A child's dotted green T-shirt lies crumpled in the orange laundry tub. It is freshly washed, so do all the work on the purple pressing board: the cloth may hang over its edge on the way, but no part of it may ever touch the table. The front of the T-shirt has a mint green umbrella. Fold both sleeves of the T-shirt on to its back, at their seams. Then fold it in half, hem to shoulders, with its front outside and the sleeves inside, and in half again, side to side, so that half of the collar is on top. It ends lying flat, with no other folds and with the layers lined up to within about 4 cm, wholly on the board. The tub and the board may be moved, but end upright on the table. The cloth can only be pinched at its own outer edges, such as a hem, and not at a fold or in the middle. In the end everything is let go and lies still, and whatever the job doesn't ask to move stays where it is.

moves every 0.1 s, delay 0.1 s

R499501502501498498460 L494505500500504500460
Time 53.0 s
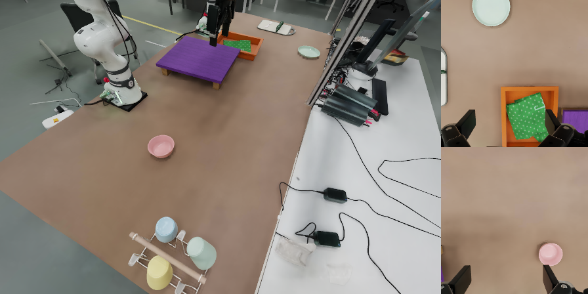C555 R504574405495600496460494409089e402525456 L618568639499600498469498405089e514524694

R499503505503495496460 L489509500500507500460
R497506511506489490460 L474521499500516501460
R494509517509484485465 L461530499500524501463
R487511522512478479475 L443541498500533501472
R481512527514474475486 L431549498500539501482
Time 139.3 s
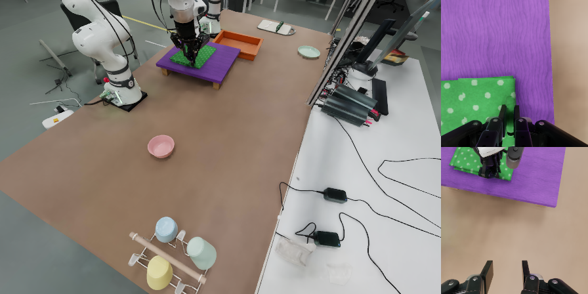C555 R472616461503596529599501488040e360524482 L467666527501600498460498408012e443579645

L506429532500500503490
L508428539499500504490
L511433547497500505490
L512438554496500506490
L515446560494500507490
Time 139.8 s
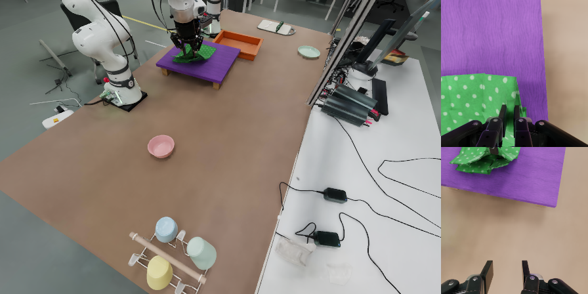C555 R472616461503596529599501488040e360524482 L471643532500600492460492409012e440569654

L517453563492500508490
L520465567489500509490
L521475571487500511490
L520492574486500512490
L520506575486500513490
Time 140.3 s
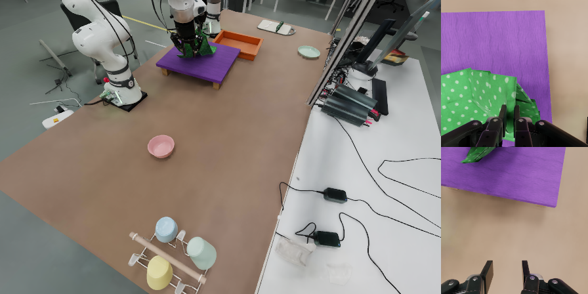C555 R472616461503596529599501488040e360524482 L478624549495597476460476412012e435555675

L520524573488500512490
L519537569490500510490
L518546563492500508490
L516550559493500507490e511484538
L513550551495500506490e513484528
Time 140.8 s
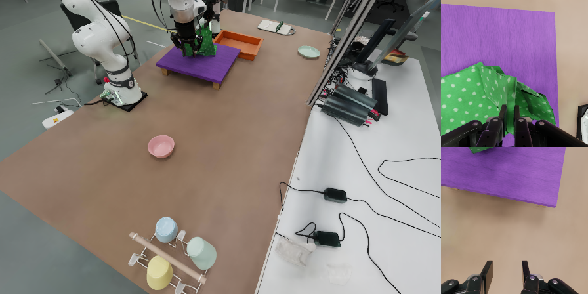C555 R472616461503596529599501488040e360524482 L487630570486590459463456418012e434549696

L510548546497501505490
L506542538499501505490
L503537532500501505490
L499531525501501504490
L496527521502502504490
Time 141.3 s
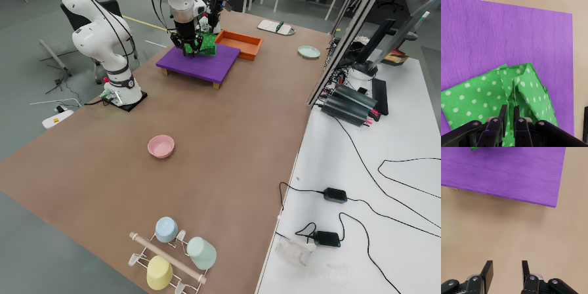C555 R472616461503596529599501488040e360524482 L493642582484586452465449421012e435547703

L493524519503502503490
L492519515503501503490
L491515512503501503529
L491514511503501503529
L491514510503501503528
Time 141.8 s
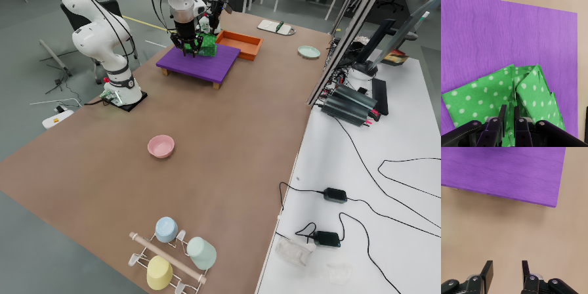C555 R472616461503596530599501488040e360524482 L494645584483586451465448422017e436546703

L491513510503501503519
L492511508503501502511
L495506505
L497503502
hold
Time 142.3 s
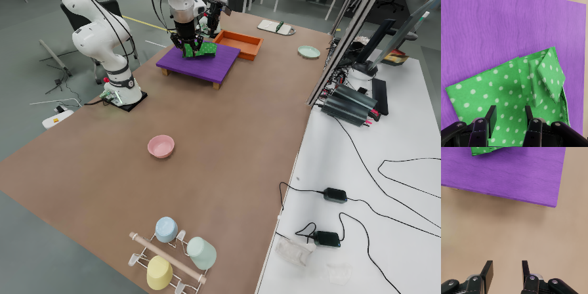C555 R472616461503595530599501488040e360524482 L492648586480586454466450421040e437544703

hold
hold
L502499500
hold
hold
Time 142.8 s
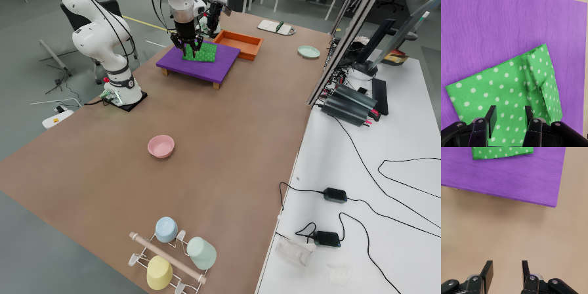C555 R472616461503596530599501488040e360524482 L491648586480586454466450421040e438544703

hold
hold
hold
hold
L501498499
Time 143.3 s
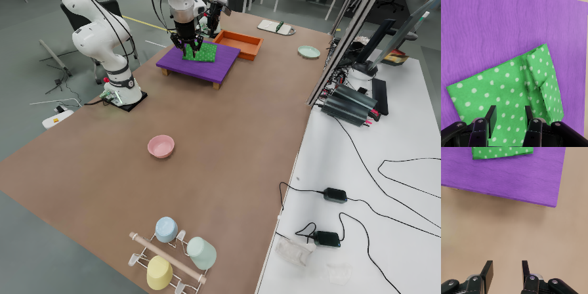C555 R472616461503596530599501488040e360524482 L492648587480587454465450421040e438544703

L501498499
L501498499
L501498499
hold
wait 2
L501494503
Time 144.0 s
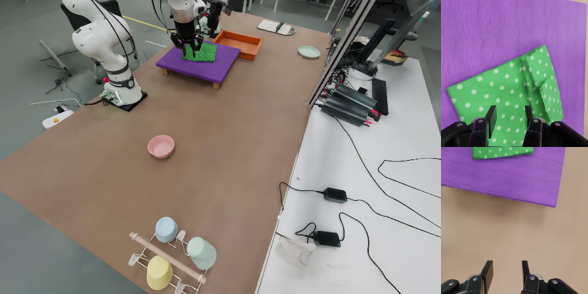C555 R472616461503596530599501488040e360524482 L492648586481587454465450421040e438544704

L502488507
L493472515505500499500
L482460523509500498500
L465455526516500495500
L452454525520499492500
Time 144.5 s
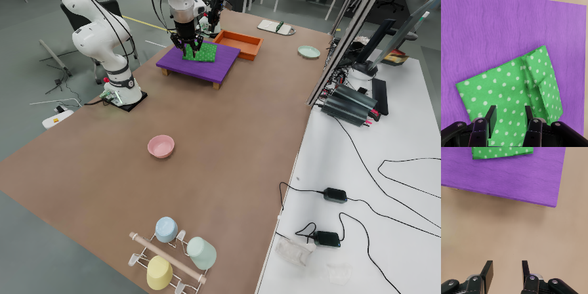C555 R472616461503596530599501488040e360524482 L492640590482590459464456418040e437545708

L451461522520499491500
L457468518518499491500
L470478514514499493500
L479486511511498496500
L488493508507499499500
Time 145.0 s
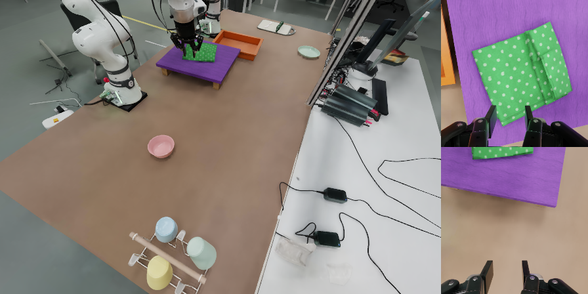C555 R472616461503596530599501488040e360524482 L477627596493598479460478411040e432553718

L493498506504499501500
L496501504503499502500
L497501504503500502500
L497501504502500502500
L497501503502500502500
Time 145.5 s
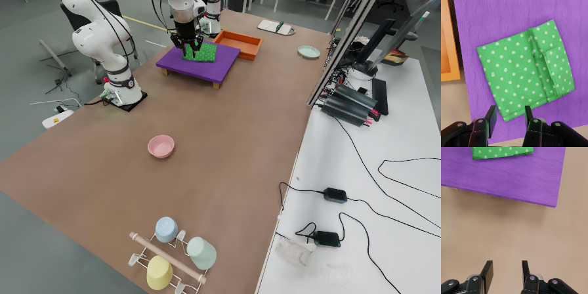C555 R472616461503596530599501488040e360524482 L475625597495598482460482410040e431554719

L497500502
L498500501
hold
hold
hold
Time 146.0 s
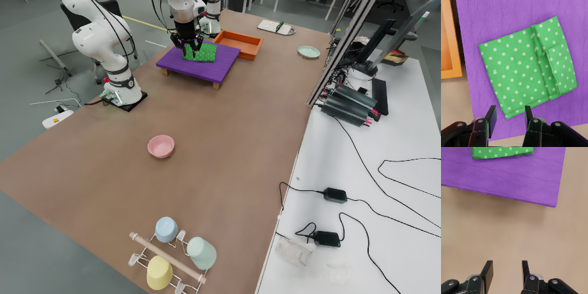C555 R472616461503596529599501488040e360524482 L475626598494598484461483410040e431554718

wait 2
L500503494501498500500
L502507489502497500500
L506516475504493500500
L509525462506490499500
L513534446507486499500
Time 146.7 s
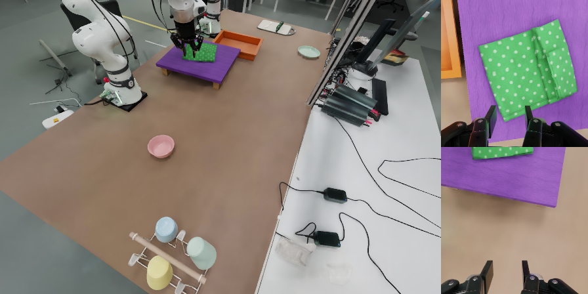C555 R472616461503596529599501488040e360524482 L476627595495599486465485408040e431554713

L515538434508483499500
L514537432507484500500
L511533434506485500500
L508526443504487500500
L504521451503489500500
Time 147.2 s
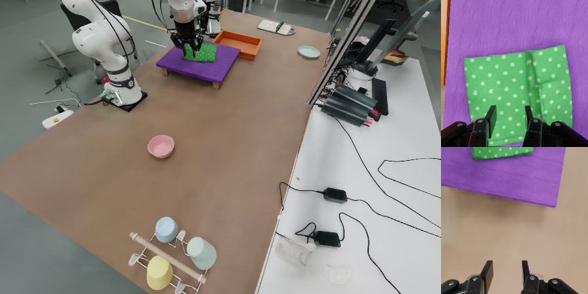C555 R472616461503596529599501488040e360524482 L483641576500600497484497401040e432554686

L500515464502493500500e513502464
L497510473501495500500
L495505484
L495502491
L495501495
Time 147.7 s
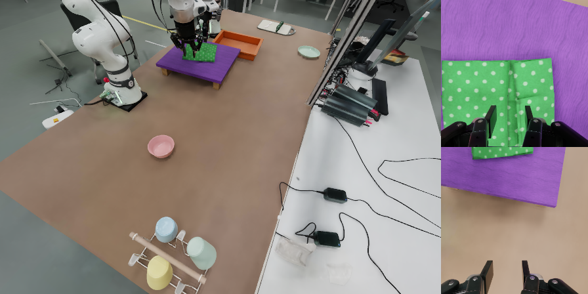C555 R472616461503596529599501488040e360524482 L485646566500600500493500400040e435556672

L495501497
L496501498
L496501498
L497501498
L498500498
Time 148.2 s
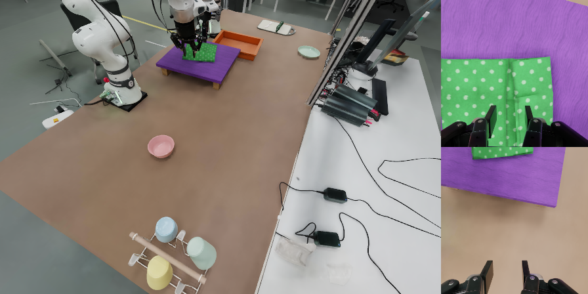C555 R472616461503596529599501488040e360524482 L485646565500600500493500400040e435556672

L499500498
L501500498
L502500498
L502500498
hold
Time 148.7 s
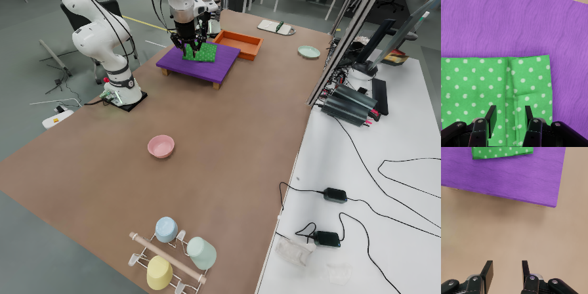C555 R472616461503596529599501488040e360524482 L484646565500600500493500400040e436555672

hold
hold
hold
L508513501
L515526501
L520536501
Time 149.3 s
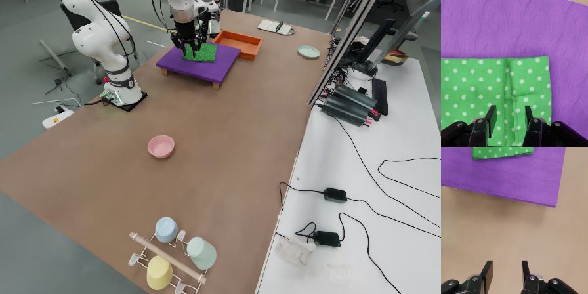C555 R472616461503596529599501488040e360524482 L485647564500600500493500400040e437555671

L519535502
L515533501
L510529500
L507527499
L507525500
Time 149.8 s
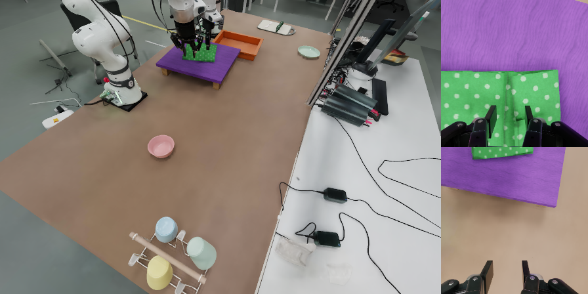C555 R472616461503596529599501488040e360524482 L490658565500600502494502400040e438557666

L507520500
L507519500
L506518499
L506520499
L506521500
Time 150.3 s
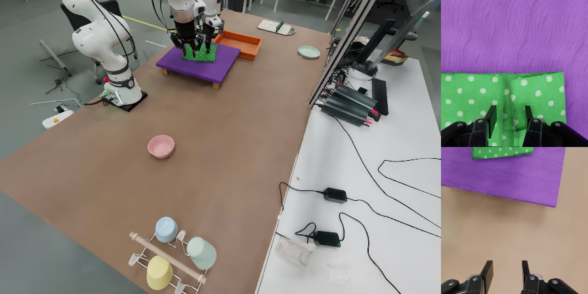C555 R472616461503596529599501488040e360524482 L490664565499600501494501400040e438558665

L507520500
L507517500
L508513499
L508512499
L508512500
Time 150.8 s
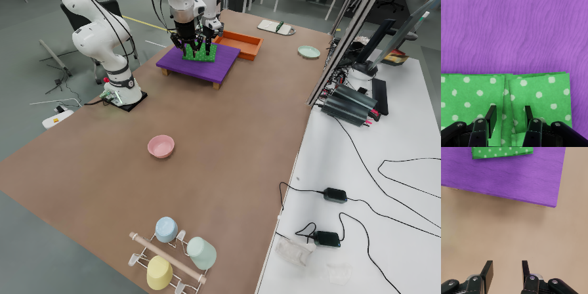C555 R472616461503596529599501488040e360524482 L490667565499600501494501400040e438560664

L508512500
L508512500
L508512500498501499460
L508512500498501499460
L508512501499501499462
L507513503500501498470
L508513503500501498481e493513497
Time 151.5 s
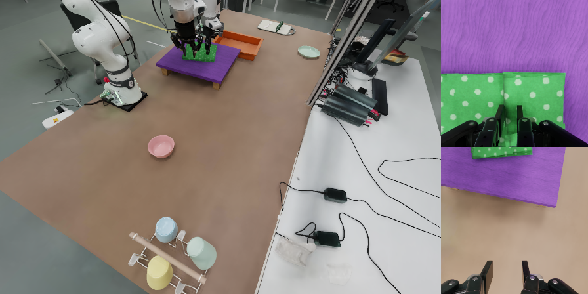C555 R472616461503596529599501488040e360524482 L489667564498600500494500400016e438559664

L508513501500501498488e492514496
L508512502500501498488
L508512502500501498488
L508512502
L508512502
L507512502
L507512502
L507512502
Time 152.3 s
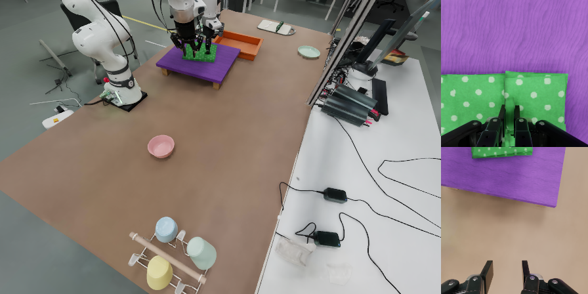C555 R472616461503596529599501488040e360524482 L490667564498600500493500400012e438559664

L507511502
L507510502
L507509502
L500500500500500500490
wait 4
Le500500500
Le500500500
hold
R502498500501500500500 L500496499
R503496500502500499500 L500491498
R507491499506499499500 L499478495500501501490
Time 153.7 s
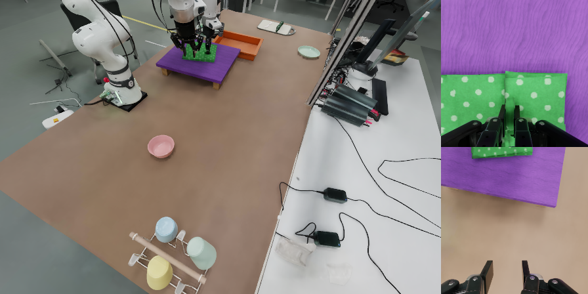C555 R472616461503596529599500488040e360524482 L490667564498600500493500400012e438559664

R511487499509498499500 L499465492500501502490
R514482499513497499500 L499449491501501504490
R517480499515496499500 L497438492502501506490
R519478499517496499500 L496432495502500508490
R520478499517496499500 L496431497503499509490
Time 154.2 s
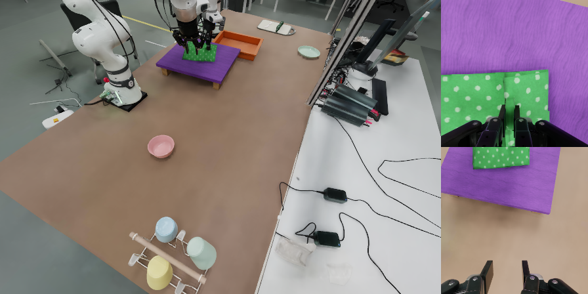C555 R476611460504593538599500489040e365523478 L490655560497600499491498400012e440556664

R520478500517496499500 L496432503503499510490
R520478500517495499500 L496433507503499510490
R520477500517495499500 L497435514503499509490
R521476500517495499500 L496437521504499508490
R520477499516495499500 L495446530503499507490
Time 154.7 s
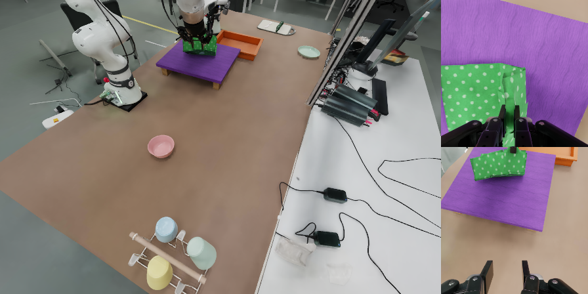C555 R483603459503584554600501493040e374521471 L491632559489599499491498400012e447547667

R519478499515495499500 L494455537503500506490
R516482499513496499500 L493471540503500504490
R514484500511496499500 L494485542503500503490
R510488501509497499500 L494495537503499503490
R506490502507497499500 L495499532503500502490
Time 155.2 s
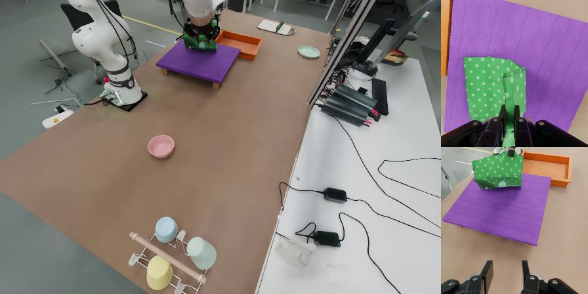C555 R489598458502576565600501496040e383521466 L492619567485599499491498400012e449541674

R503492502505498499500 L496499524503500502490
R501493502504498498500 L497498518
R500494502504499498500 L497497514
R499495503503499499500 L497496513
R498496503503499499500 L497496512
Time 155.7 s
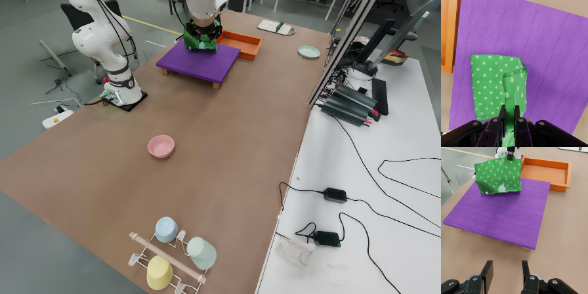C555 R491596458501574567600501497040e385521464 L491620572484599500492499400012e448540678

R498496503503499499500 L497496511
R499496502503499499500 L498498507
R499498501 L498499504
hold
hold
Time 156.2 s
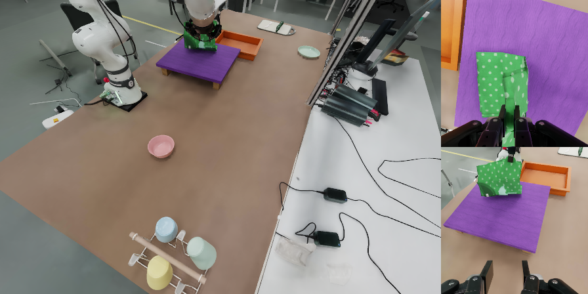C555 R490595458501572569600500498040e385521464 L490619574483599502492500400012e448540679

hold
hold
hold
hold
hold
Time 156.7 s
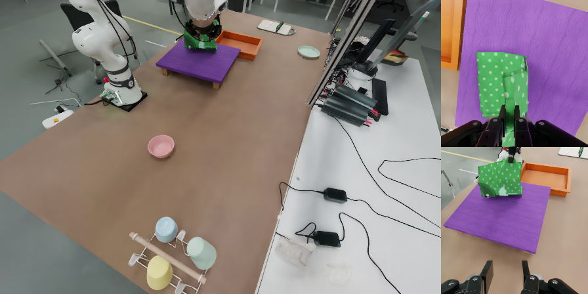C555 R490595458501572569600500498040e385521464 L490619575483599502492500400012e448540679

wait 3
L501504502
L501507504
L503517511
L503526516499500499490
L504536522
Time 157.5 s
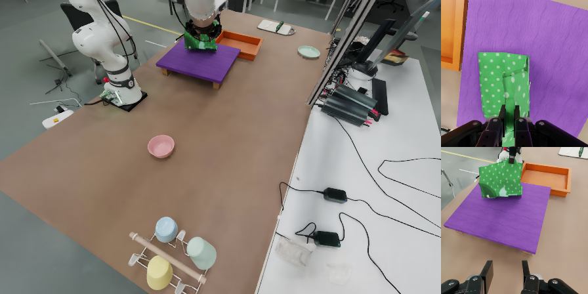C555 R490595458501572569600500498040e385521464 L491621577482598503491502400012e448540680

L505543525497499496490
L506547528496499495490
L507548530496499494490
L508548530496498493490
L509548530495498493490
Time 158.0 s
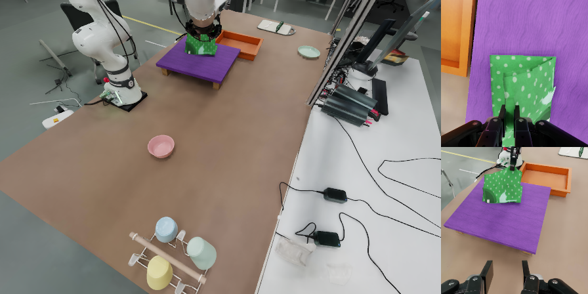C555 R490595458501572569600500498040e385521464 L491636588483598505490504401012e444541685

L510548527495498492490e475518521
L510549525495498491490
L509547521495499490490
L508544517495499490490
L509537511496499489490
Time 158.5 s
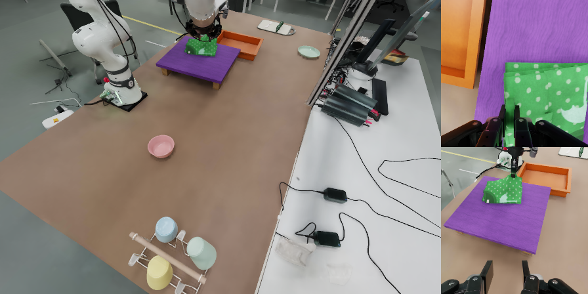C555 R490595458501572569600500498040e385521464 L492653599489599504490503401012e439545691

L509531507496498489490
L510522502496498491490
L509516500495498492490
L509510498496498494490
L508506497496498495490
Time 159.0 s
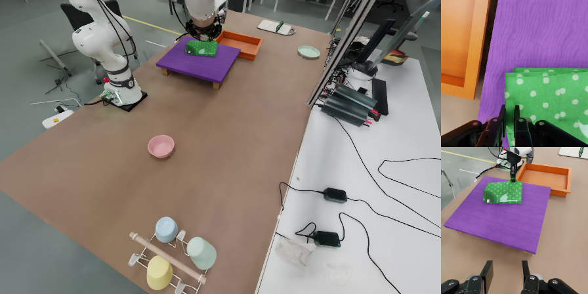C555 R490595458501572569600500498040e385521464 L492662602496600504490503401012e435548692

L508504496496498496490
L508503495496498496490
L507503496496498496490
L507503496496498496490
L506503497497498497490
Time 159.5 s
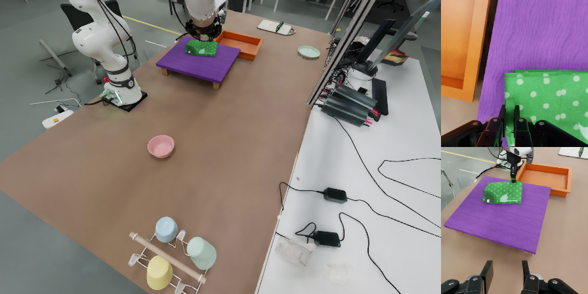C555 R490595458501572569600500498040e385521464 L493663602497600502490502400012e434549693

L505502499498499497490
L503501499
hold
hold
hold
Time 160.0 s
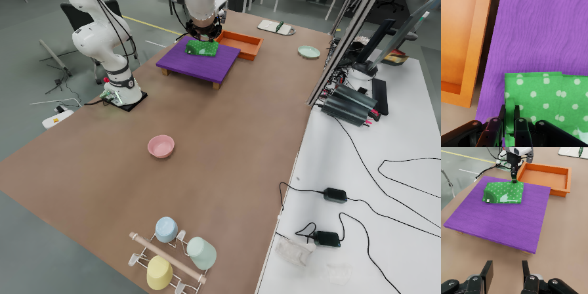C555 R490595458501572569600500498040e385521464 L495663602501600500492500400012e432552693

hold
hold
L499500500500500501528
L499500500500500501528
L499500500500500501528
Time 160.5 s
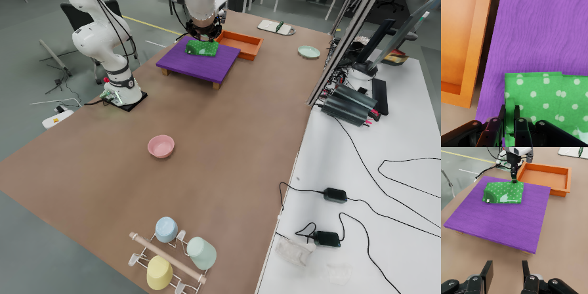C555 R490595458501572569600500498040e385521464 L495663601501600500492500400017e431552693

L499500500500500501520
L499500500500500501511
hold
hold
hold
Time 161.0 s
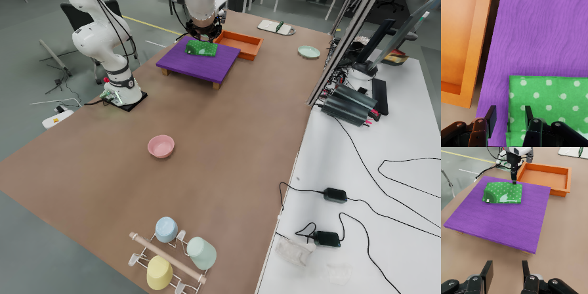C555 R490595458501572569600500498040e385521464 L495664602501600500492500400041e431552693

hold
hold
hold
hold
hold
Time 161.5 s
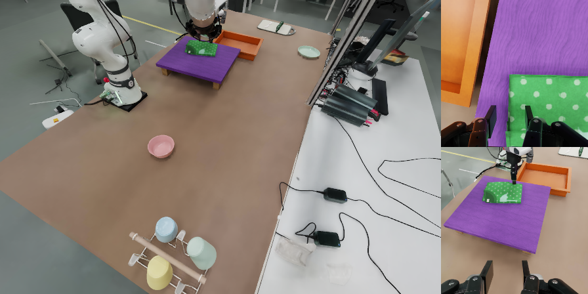C555 R490595458501572569600500498040e385521464 L494664602500600500492500400041e432551694

L501492500
L501485500
L495467502
L489452506500501500500
L473438512498501500500
L461430517495499499500
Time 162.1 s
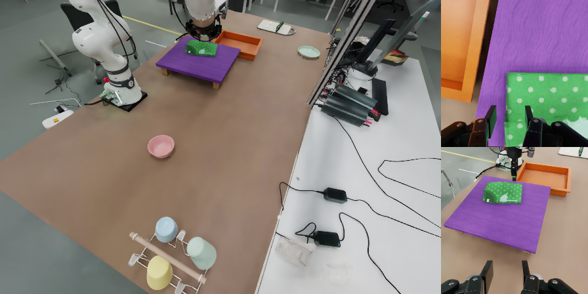C555 R490595458501572569600500498040e385521464 L494655600498600497491497400041e433550698

L456433520494499498500
L457438523494498496500
L466450523496498495500
L474458522497497495500e491529550
L485470518498497495500
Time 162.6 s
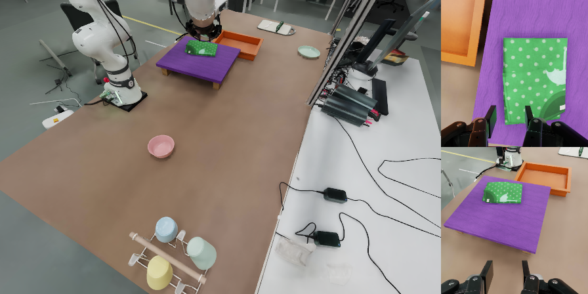C555 R490595458501572569600500498040e385521464 L478632603495599487489487401041e433552720

L491478516500497496500
L496488514501497497500
L500493512502497497500
L501496511503497497500
L501497511503497497500
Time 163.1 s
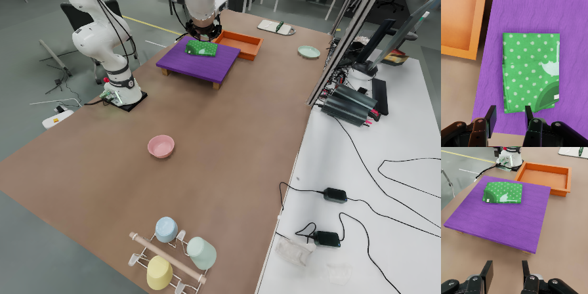C555 R490595458501572569600500498040e385521464 L474626605496599484490483402041e432556727

L500497510503497497500
L500497510503497497500
L500497508502498497500
L499497505
L499498502
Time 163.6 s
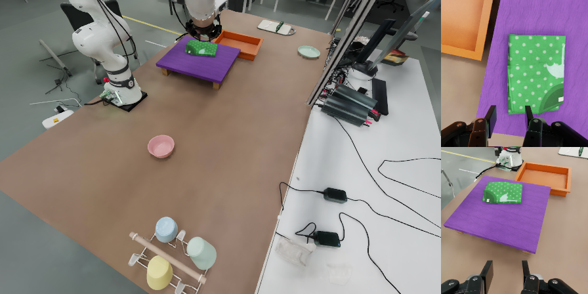C555 R490595458501572569600500498040e385521464 L474626607498599486491486401041e431558728

hold
hold
hold
hold
hold
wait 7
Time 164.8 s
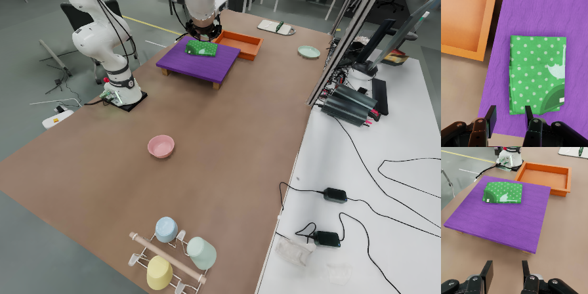C555 R490595458501572569600500498040e385521464 L474625608500599486492486401041e431559729

hold
hold
hold
hold
hold
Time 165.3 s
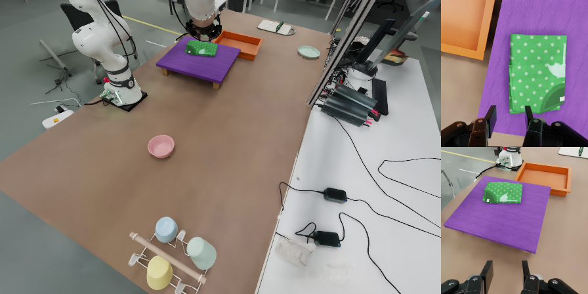C555 R490595458501572569600500498040e385521464 L474626608499599486492486401041e431558729

done
